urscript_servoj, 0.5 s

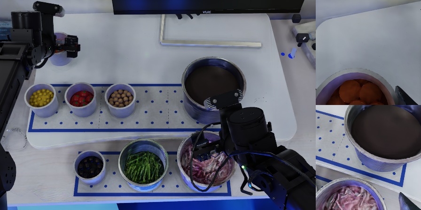R joints 27 74 58 -25 7 6, 352 -146 141, 70 23 -68, 31 -95 0, 87. L joints -2 135 128 -32 5 5, 648 250 89, 73 -14 -67, -18 -98 1, 78. Camera -2 -2 857, 50 -2 -86, -2 -100 1
servoj([0.4770, 1.2858, 1.0135, -0.4324, 0.1224, 0.1012]) # right
rq_move(2) # right
servoj([-0.0407, 2.3606, 2.2375, -0.5501, 0.0839, 0.0904]) # left
rq_move(28) # left

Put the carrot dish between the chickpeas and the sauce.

servoj([0.4338, 1.2249, 0.9654, -0.4442, 0.1072, 0.0884]) # right
rq_move(0) # right
servoj([-0.0642, 2.3243, 2.2041, -0.5498, 0.1027, 0.1103]) # left
rq_move(97) # left
